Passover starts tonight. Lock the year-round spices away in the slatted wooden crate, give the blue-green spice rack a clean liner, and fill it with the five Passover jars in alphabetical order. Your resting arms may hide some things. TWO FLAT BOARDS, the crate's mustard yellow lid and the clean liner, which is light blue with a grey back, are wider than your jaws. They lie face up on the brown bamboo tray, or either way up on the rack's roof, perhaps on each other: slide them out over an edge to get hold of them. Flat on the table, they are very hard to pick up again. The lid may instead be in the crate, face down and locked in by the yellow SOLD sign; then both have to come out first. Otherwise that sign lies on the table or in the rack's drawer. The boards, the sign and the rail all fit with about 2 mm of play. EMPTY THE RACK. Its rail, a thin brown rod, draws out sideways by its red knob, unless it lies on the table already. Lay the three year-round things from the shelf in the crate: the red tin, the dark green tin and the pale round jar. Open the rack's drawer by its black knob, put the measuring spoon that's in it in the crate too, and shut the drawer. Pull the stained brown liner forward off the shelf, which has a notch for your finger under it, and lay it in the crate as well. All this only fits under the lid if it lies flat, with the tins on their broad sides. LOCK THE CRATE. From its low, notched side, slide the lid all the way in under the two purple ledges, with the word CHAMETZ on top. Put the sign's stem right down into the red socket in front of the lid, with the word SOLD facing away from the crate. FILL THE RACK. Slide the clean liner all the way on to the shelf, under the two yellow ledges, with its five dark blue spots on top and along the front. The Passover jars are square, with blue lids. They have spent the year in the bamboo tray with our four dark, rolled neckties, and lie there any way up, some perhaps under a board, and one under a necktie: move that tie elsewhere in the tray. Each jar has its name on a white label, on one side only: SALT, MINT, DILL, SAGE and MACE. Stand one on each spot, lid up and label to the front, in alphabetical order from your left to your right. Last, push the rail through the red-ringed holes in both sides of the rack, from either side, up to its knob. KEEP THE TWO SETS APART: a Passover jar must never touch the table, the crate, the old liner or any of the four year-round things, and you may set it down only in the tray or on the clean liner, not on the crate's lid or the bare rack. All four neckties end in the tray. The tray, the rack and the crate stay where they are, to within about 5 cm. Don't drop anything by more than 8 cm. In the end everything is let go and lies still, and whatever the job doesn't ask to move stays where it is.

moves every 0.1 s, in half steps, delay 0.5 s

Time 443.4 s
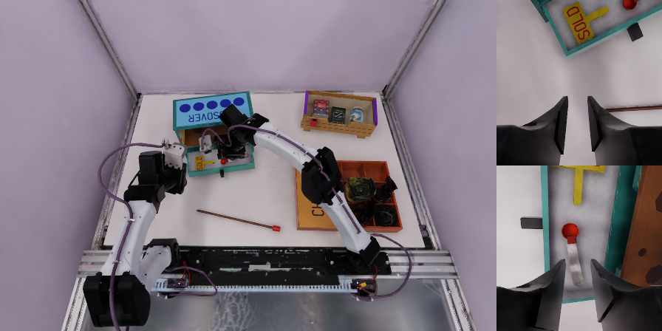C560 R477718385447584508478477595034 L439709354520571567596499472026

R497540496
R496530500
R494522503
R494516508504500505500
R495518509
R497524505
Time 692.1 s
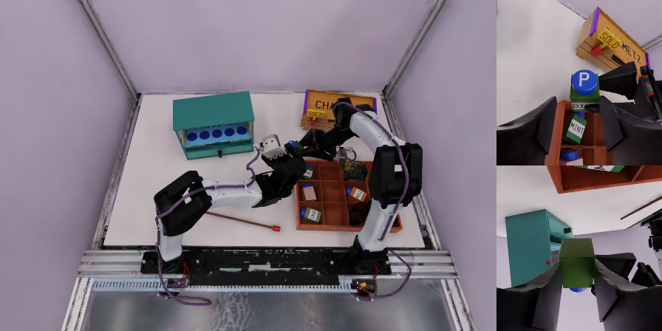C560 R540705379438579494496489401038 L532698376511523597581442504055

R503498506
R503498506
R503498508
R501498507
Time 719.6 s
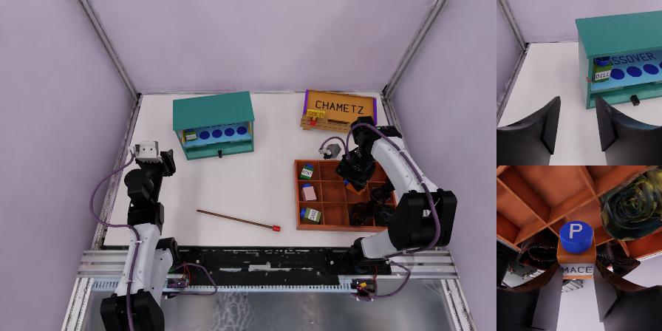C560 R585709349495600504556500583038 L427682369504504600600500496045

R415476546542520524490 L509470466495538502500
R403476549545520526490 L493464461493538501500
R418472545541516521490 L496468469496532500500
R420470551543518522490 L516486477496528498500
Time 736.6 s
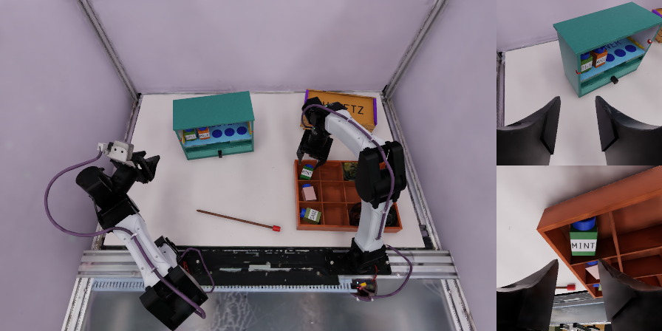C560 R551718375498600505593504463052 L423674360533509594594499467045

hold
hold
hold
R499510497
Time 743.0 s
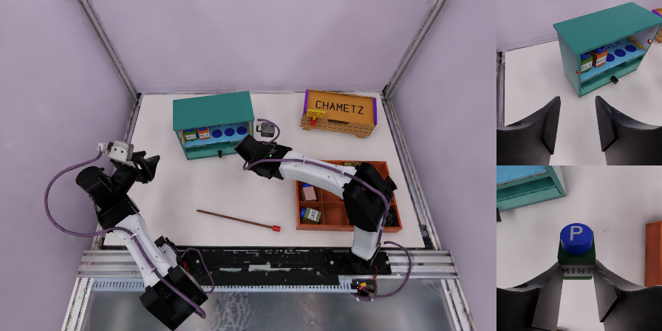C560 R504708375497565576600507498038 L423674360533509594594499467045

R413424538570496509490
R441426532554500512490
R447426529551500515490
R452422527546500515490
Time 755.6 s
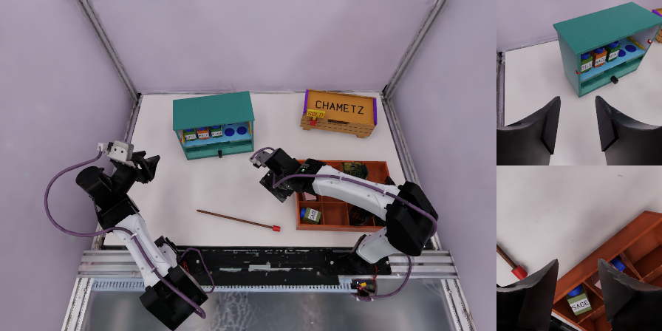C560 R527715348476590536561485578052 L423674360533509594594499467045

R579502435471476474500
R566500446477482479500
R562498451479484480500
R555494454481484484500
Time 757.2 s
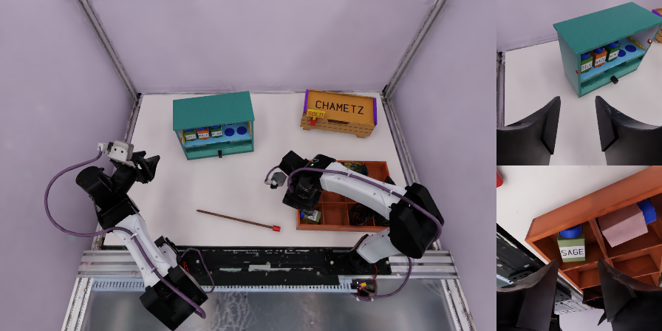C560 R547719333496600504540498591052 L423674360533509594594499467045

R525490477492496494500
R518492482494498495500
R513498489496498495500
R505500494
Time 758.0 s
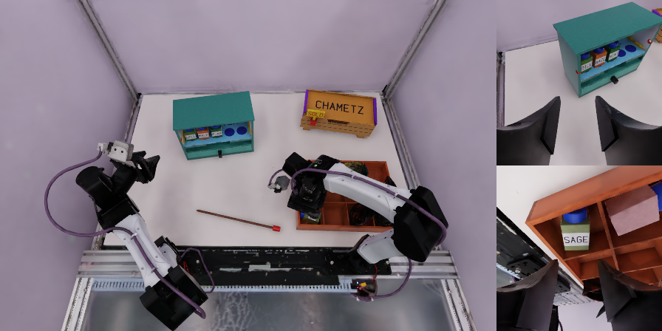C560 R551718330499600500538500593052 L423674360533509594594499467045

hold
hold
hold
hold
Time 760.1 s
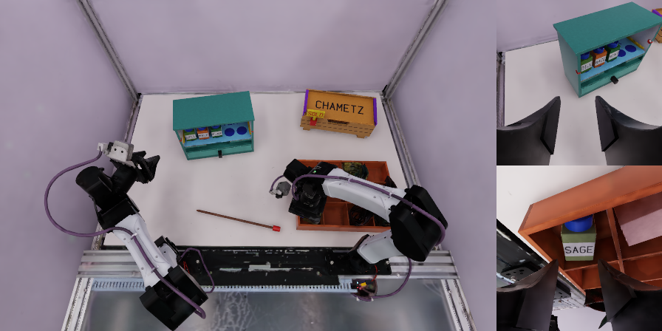C560 R553726329499600500537500593052 L423674360533509594594499467045

R496522503
R496516503
R499512502
R500512500
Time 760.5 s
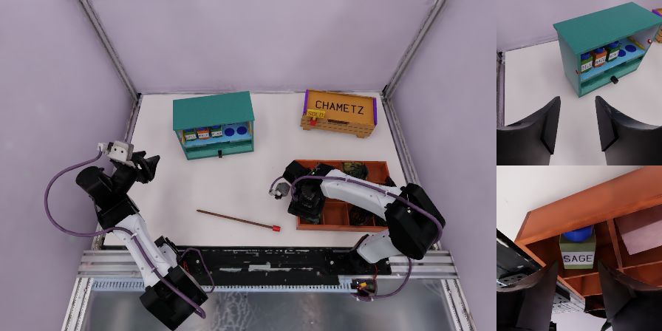C560 R552728329499600500537500593052 L423674360533509594594499467045

R500512500
R500510500
R500506500
hold
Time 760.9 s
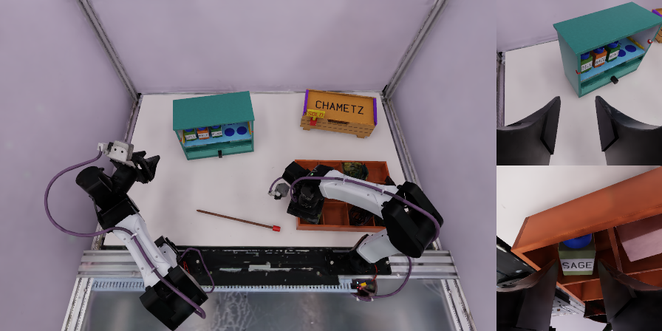C560 R552730330498600501537500593052 L423674360533509594594499467045

hold
hold
R501500498500500500460
R501500498500500500460
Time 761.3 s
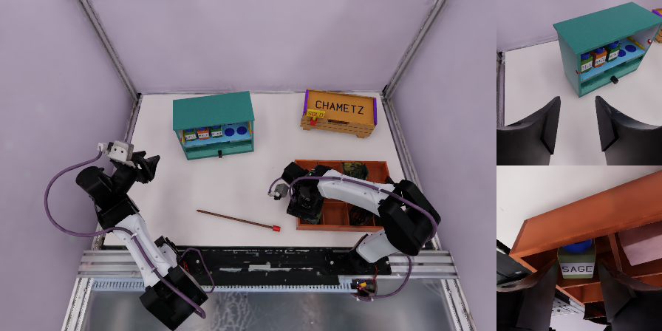C560 R552731330500600500537501593052 L423674360533509594594499467045

R500500500500500500460
R502500501500500500463
R502500501500500500463
R500500500500500500463
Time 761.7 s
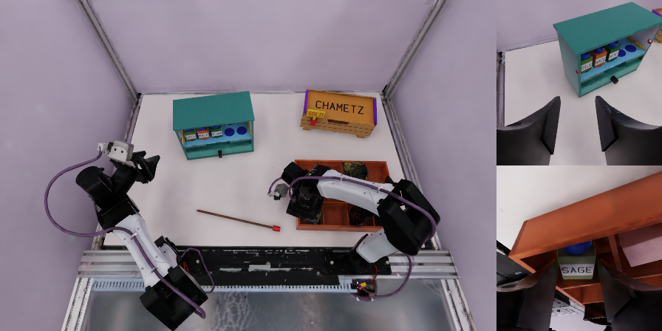C560 R552731330500600500537501593042 L423674360533509594594499467045

hold
hold
hold
hold
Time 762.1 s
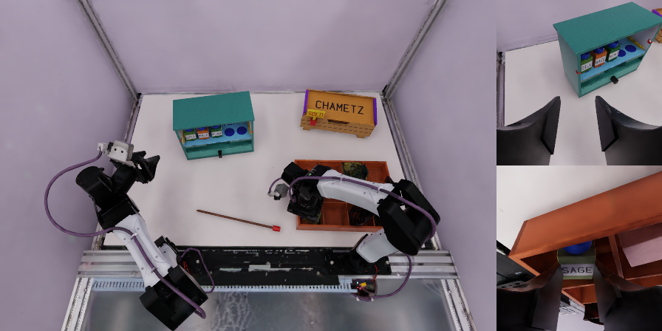C560 R552731330500600500537501593038 L423674360533509594594499467045

R501474498
R501450498
R500420500
R498392504
R480388517512506508490
R468400522519510515490
R454428532526518520490
R442448542532522525490
R433456555539528529490
R421456570547530536490
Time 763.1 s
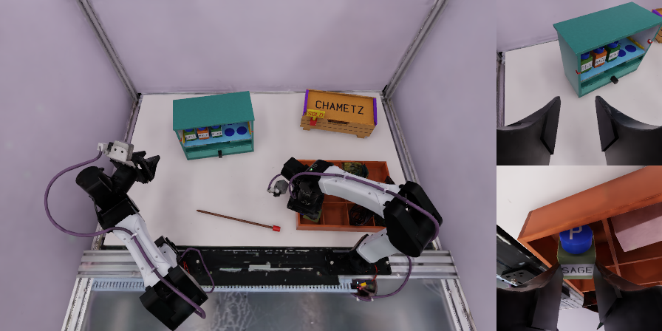C560 R550721331498600501537500593038 L423674360533509594594499467045

R414452579551532540490
R409450584555532542490
R410450586555532542490
R410450586555532542490
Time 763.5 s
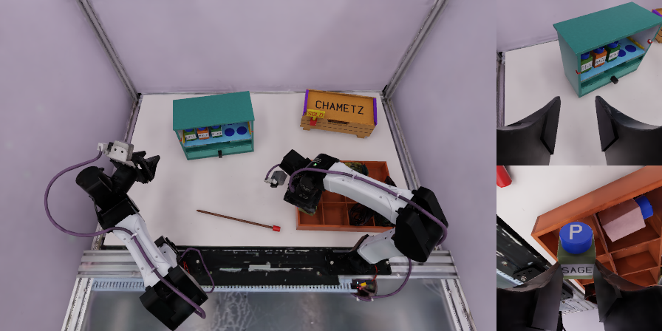C560 R545716334492599509544495590038 L423674360533509594594499467045

R413452586554534544490
R415450586556534545490
R412450587556536545490
R411448589556536545490
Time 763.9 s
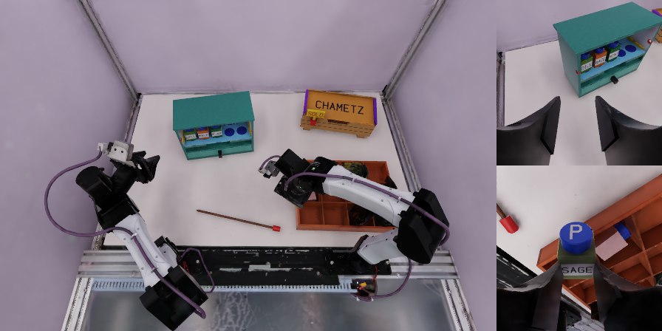C560 R534713342480594529555486582038 L423674360533509594594499467045

R409448593555536546490
R412448592555536546490
R415442591557536547490
R413436590556538549490
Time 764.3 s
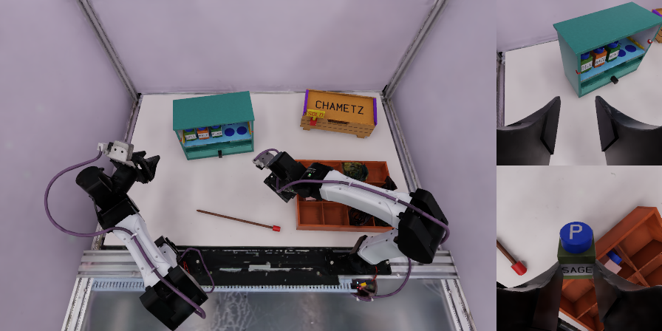C560 R524711350472582550567479572038 L423674360533509594594499467045

R413430590557538550490
R416426589558538553490
R418420588558538553490
R416410587559538555490
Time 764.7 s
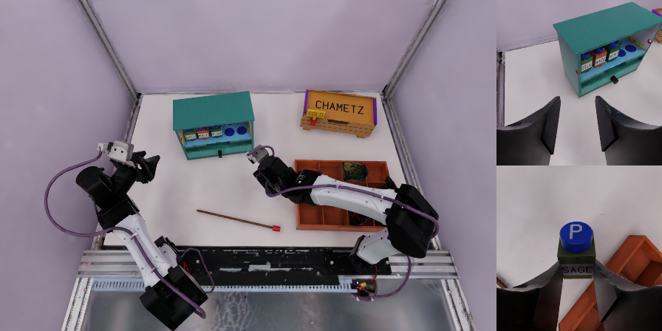C560 R513711359469567568577476559038 L423674360533509594594499467045

R417402586560538558490
R413390586563538562490
R420388580559534560490
R433390573555532555490
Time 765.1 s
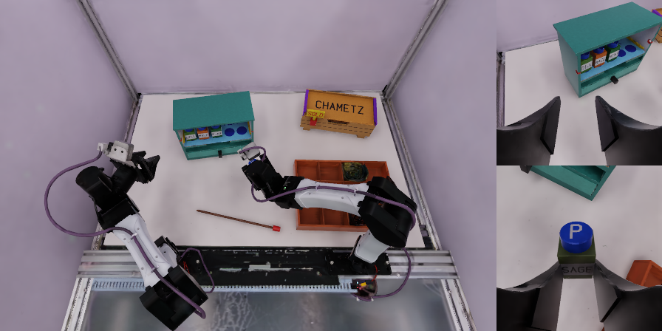C560 R502712367470548582586476545038 L423674360533509594594499467045

R450396562547528549490
R467402546539524543490
R480416539530518534490
R489430535522512527490
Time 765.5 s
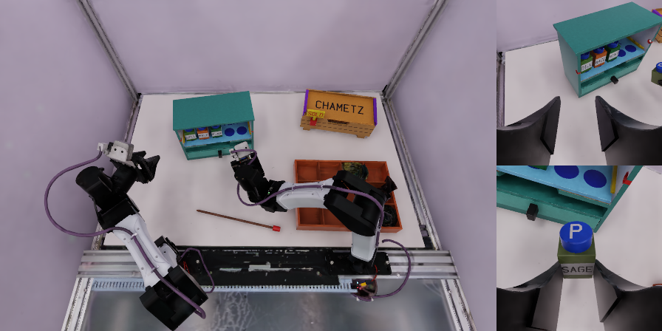C560 R491711377475526593594482530038 L423674360533509594594499467045

R490442533518510523490
R491450531515508519490
R492456532513508518490
R496456534513508518490
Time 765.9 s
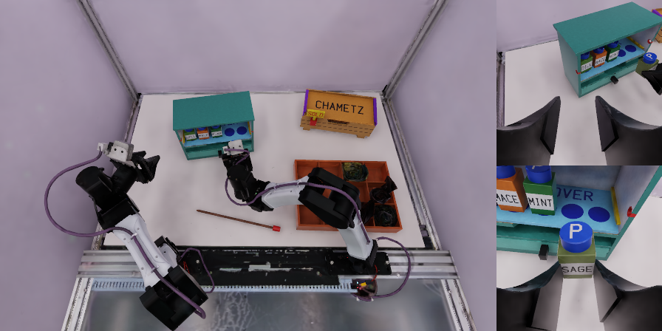C560 R485707384481509598598490520038 L423674360533509594594499467045

R497456537513508518490
R498454535513508518490
R498450530511506517490
R497448523511506517490
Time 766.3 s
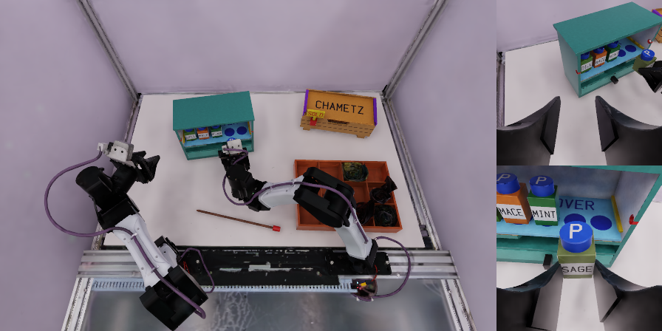C560 R483706385482506598598492519038 L423674360533509594594499467045

R496446521511504517490
R494446520511504517490
R494446520511504517490
R497450519511504514490
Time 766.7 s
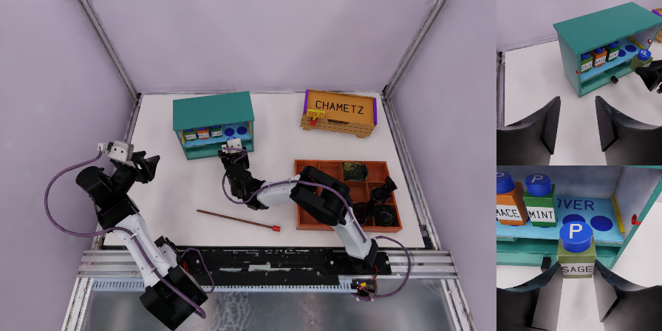C560 R483708388483505598598493517038 L423674360533509594594499467045

R501466512508504511490
R503484504504502505490
R503496499
hold
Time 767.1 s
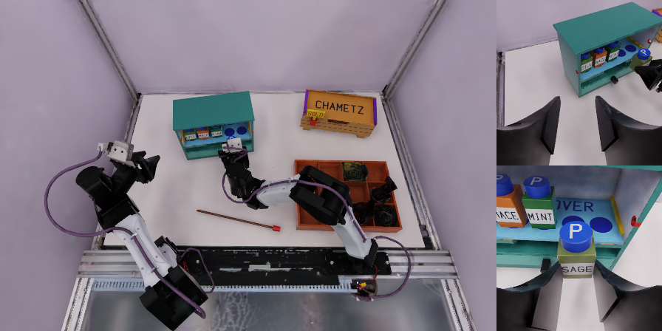C560 R482705389483503599598495517038 L423674360533509594594499467045

hold
R501504498
R501504498
R501504498
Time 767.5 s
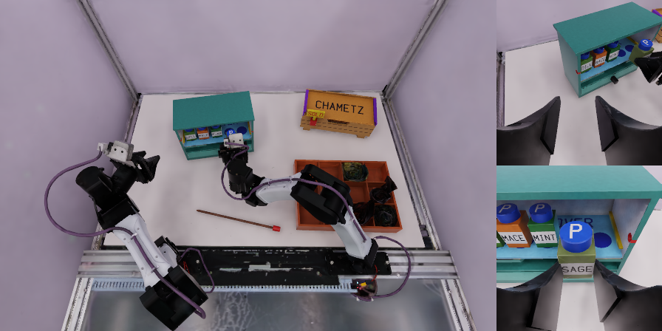C560 R482701390484499599599500516038 L423674360533509594594499467045

R501504498
R501504498
R501504498
R501504498
R501504498
R501504498
R501504498
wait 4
R499508506496500498490
R497514514
R495516527496502498490
R492516537
R488512550
R486510553
R485506555
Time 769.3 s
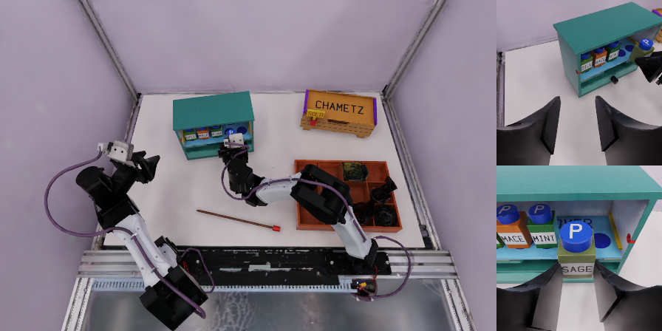C560 R482701390485499599599498515038 L423674360533509594594499467045

R481502553
R482502540
R480504535498494504490
R480504530498494504490
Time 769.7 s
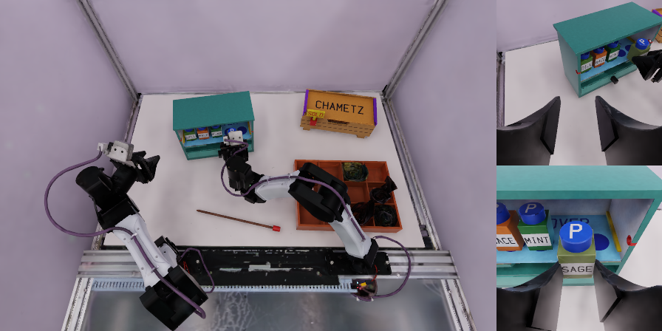C560 R483703396488500599599497512038 L423674360533509594594499467045

R478504529498496504490
R477502527
R478504525
R477504522500496504490
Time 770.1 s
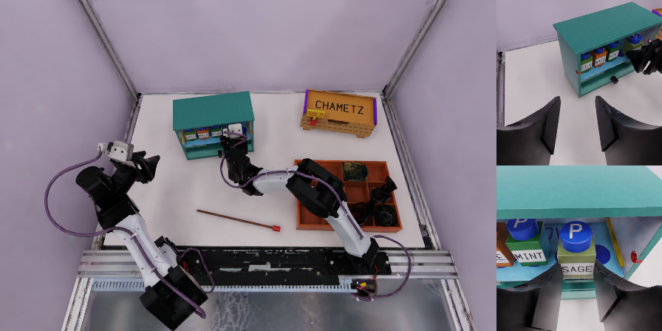C560 R483704402488501599599497512038 L423674360533509594594499467045

R480508517500496504490
R482514513500496504490
R486512511500496504490
R486506511502496505490
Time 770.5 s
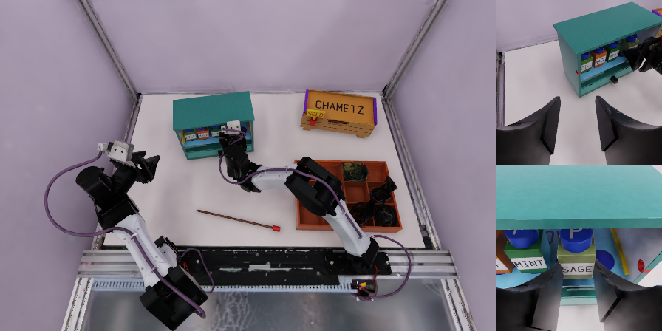C560 R481704404488501599599497512038 L423674360533509594594499467045

R488506510502496505490
R488506510502496505490
R486506509502496505490
R488506510502496505490
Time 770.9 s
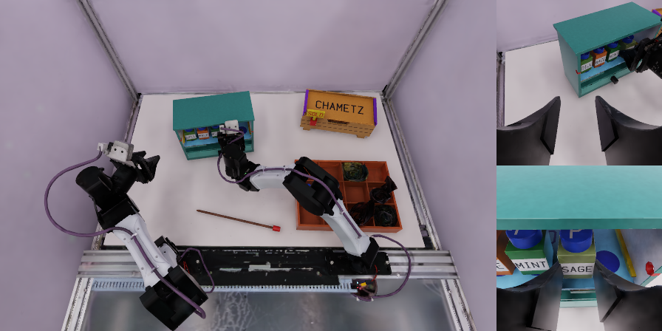C560 R480705405488502599599496512038 L423674360533509594594499467045

R488506510
R493504505
R496504503
R498504499
hold
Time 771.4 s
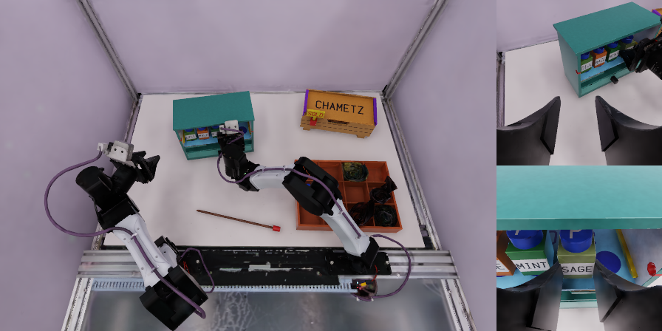C560 R479705406487501599599497513038 L423674360533509594594499467045

hold
hold
hold
hold
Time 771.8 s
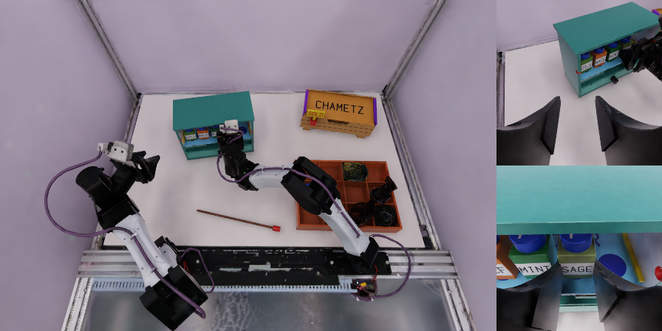C560 R478705407486500599599499514038 L423674360533509594594499467045

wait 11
R500504500498500499514
R500504500498500499508
R500502500498500499508
hold
R500494500
R500492500
R500490500
R502486496
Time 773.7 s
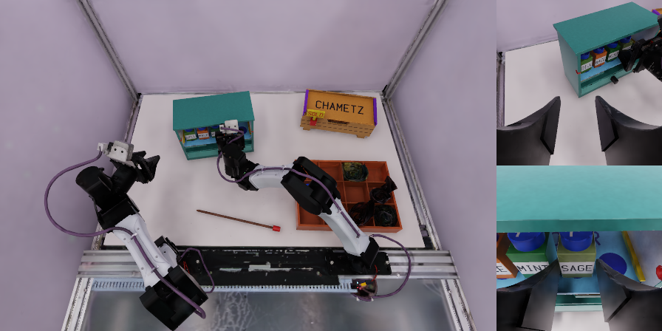C560 R478707407486501599599498514046 L423674360533509594594499467045

R502482492
R504482484
R504480475
R506478467
R508470463
R513464437
R516460416501502503500
R518458417
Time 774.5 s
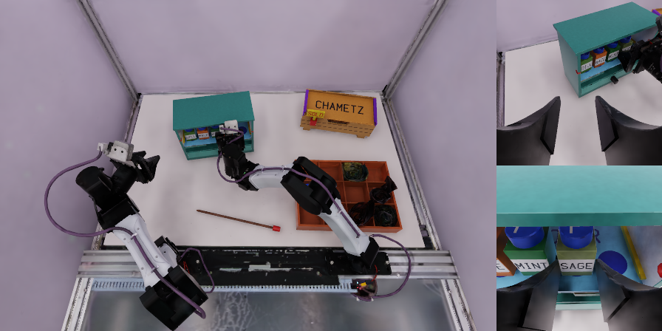C560 R479708406486502599599497514046 L423674360533509594594499467045

R541464429490504502500
R566468446480506503500
R586474456474508502500
R595476464470510502500
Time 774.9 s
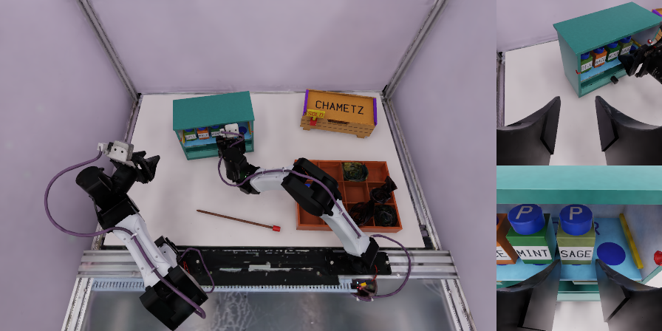C560 R479708400484503599599497516046 L423674360533509594594499467045

R598492463464508499500
R593512465463504494500
R594526458457502491508
R595528455455502490508
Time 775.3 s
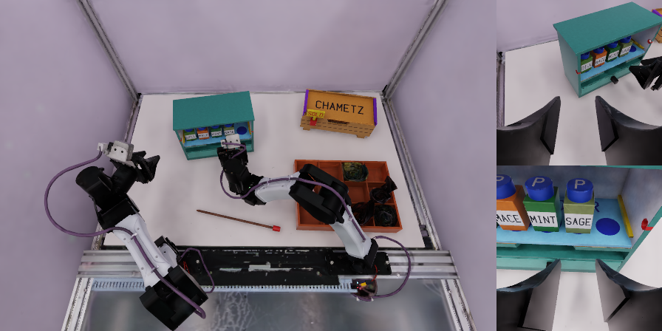C560 R483707389482511598598496518046 L423674360533509594594499467045

R590528452457500491506
R596526450457500491500
R597526447456500493500
R592526449459500492500
